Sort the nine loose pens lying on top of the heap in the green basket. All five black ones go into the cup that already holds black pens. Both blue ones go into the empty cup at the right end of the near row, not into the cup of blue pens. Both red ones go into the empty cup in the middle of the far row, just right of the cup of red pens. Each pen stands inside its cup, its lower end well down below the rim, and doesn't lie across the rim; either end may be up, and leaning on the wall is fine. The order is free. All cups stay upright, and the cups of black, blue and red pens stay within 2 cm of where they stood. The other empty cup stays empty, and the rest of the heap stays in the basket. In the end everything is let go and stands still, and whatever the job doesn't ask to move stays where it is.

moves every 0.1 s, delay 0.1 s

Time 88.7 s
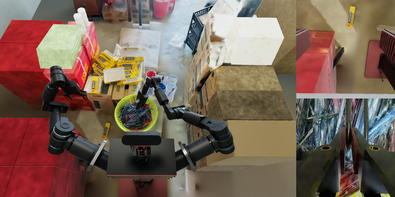C562 R481847405475595482443501582007e546759354 L377775390499600505600501503087e340749363

R519466531515494489494e509497509
R521466531516493488494
R522466531516495489494
R520465530515495489494
R520466531515495489494e510491514
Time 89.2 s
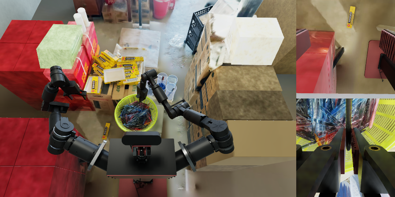C562 R490830419494600505434493575007e548756356 L377775390499600505600501503087e340749363

R520466531515494489494e513491516
R523465532516494488494
R521466530515495489494
R520465531515494489494
R520465531516495489494e512492513
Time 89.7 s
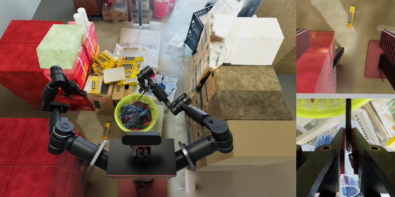C562 R501812434512594531425488565007e551752362 L377775390499600505600501503087e340749363

R521465531516495489494e514492514
R522465531515494488494
R521464531515495488494
R520465530515495489494
R520465530516494489494
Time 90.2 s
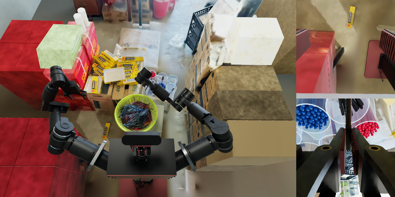C562 R511795450526578557416488554007e557750367 L377775390499600505600501503087e340749363

R521466530515495489494
R513479518509497493494
R504494505503499498494
hold
hold
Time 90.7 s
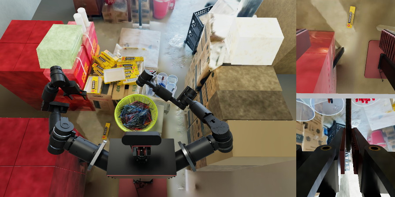C562 R519784460531564570412490547007e562750370 L377775390499600505600501503087e340749363

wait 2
R498511502e498503497
R494539506500501501494e495511491
R491572507e491519483
R491590502e489522478
R492587495e489520479
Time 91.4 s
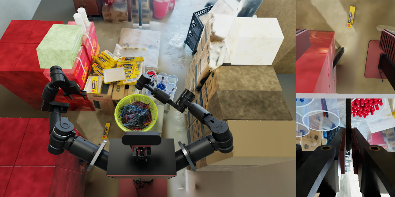C562 R516803463531563571413488548007e560755366 L377775390499600505600501503087e340749363

R496563492e492513484
R499526495e497506493
R499506498
hold
hold
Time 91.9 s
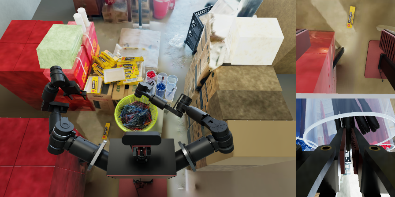C562 R515824461531564570413490548007e558760360 L377775390499600505600501503087e340749363

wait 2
R500500500500499500514
R500500500500499499511
R501500500500500500510
R500500500
hold
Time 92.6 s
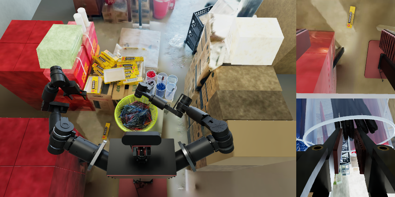C562 R514824460530564571412490547017e558760360 L377775390499600505600501503087e340749363

hold
hold
R500478500
R500456500
R499444501494502505500
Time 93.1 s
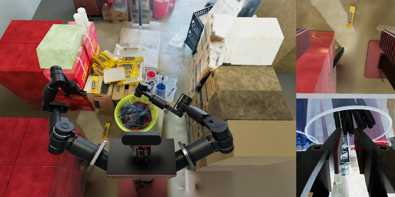C562 R513819460530564570412490547017e558758361 L377775390499600505600501503087e340749363

R499442501488504510500
R499438502487506513500
R499441501487505513500
R499439501486505513500e495446521
R500440501486505512500e493438518
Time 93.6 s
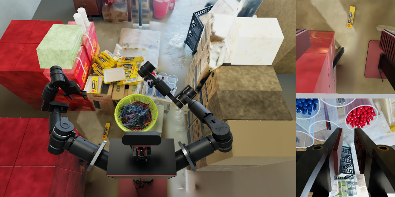C562 R513790459522582553417487555017e557741371 L377775390499600505600501503087e340749363

R499438501486505512500
R498439500486506513500
R498462500492504508500
R499487500
hold
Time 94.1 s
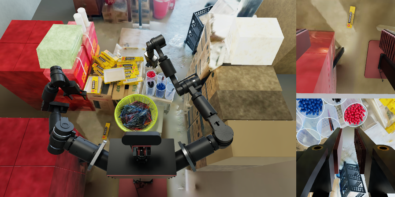C562 R513765460510593534425485564017e554713376 L377775390499600505600501503087e340749363

hold
hold
R494513497498499501500e498506499
R477548486493498506500e494524496
R459590468486499512500e489546491
R449623449479501516500e486561483
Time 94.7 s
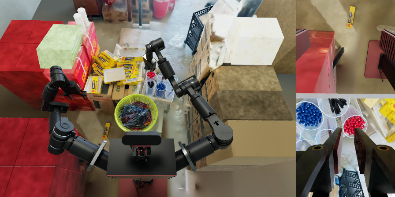C562 R507778456504596528424485564017e553719374 L377775390499600505600501503087e340749363

R447635432476504518500e486565476
R469584452484504511500e493542483
R474578448484506510500e494538481
R469590437481510513500e494545474
R474592428480510512500e496546471
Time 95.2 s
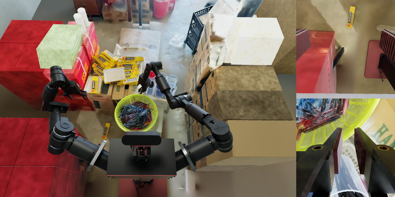C562 R486829429479598497434488574017e548743365 L377775390499600505600501503087e340749363

R486556452487507507500e498529480
R494523480494504503500e499511492
R499505496
hold
hold
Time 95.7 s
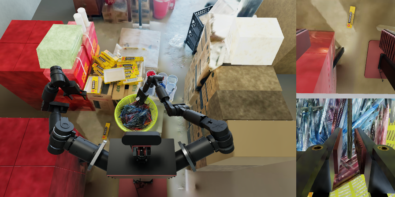C562 R480849412470594483441495580017e546755358 L377775390499600505600501503087e340749363

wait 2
R503506503502500498500e498501497
R508515508506500495500e495504492
R509517508507499494500e495506490
R504510503503499497500e497503495
R501502501
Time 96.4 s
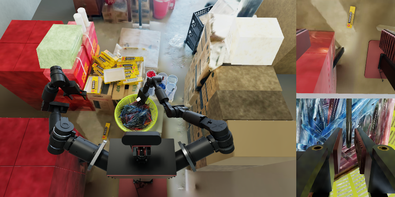C562 R483854415475596489440493580017e545756356 L377775390499600505600501503087e340749363

hold
hold
hold
R500501500500500500491
R500500500500500500491
R500500500500500500494
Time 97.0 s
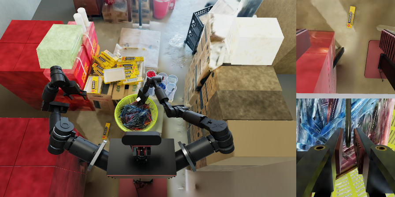C562 R483854416475596490440493580011e545755356 L377775390499600505600501503087e340749363

hold
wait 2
R493484494496499504494
R487469487492499508494
R498463502500498500494
R514464519510497491494
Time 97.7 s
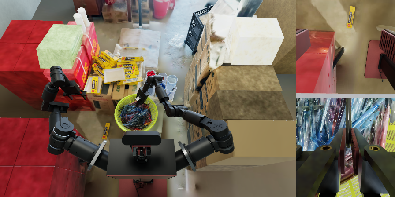C562 R481847413471594484439495579007e545754356 L377775390499600505600501503087e340749363

R519464526515496488494e503503499
R518464525515497488494e508503504
R520465526515496487494
R520464527514496487494
R519464526514496488494
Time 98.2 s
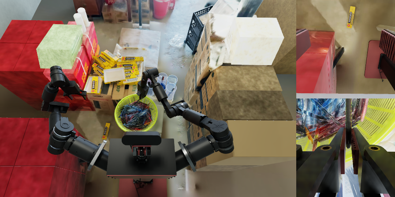C562 R490829425492599506433490574007e545754357 L377775390499600505600501503087e340749363

R519463526515496488494e508494510
R520464525515496488494e511494513
R521464527514496487494
R520463527514497488494
R519463525514497488494
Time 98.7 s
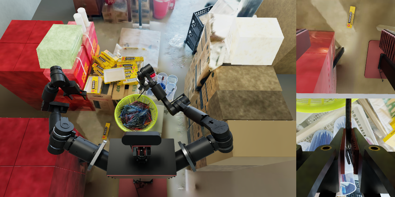C562 R500811438512594531426488566007e547750360 L377775390499600505600501503087e340749363

R520464525515497488494
R519463526515496488494e512492512
R519464525514496488494e513490515
R521463526514497487494
R520464525514497487494
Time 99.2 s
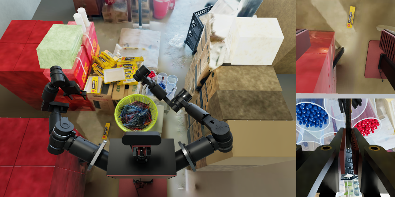C562 R511792451529578555419489558007e551747364 L377775390499600505600501503087e340749363

R519464524514497488494
R512478515509498493494
R504493505503499498494
hold
hold
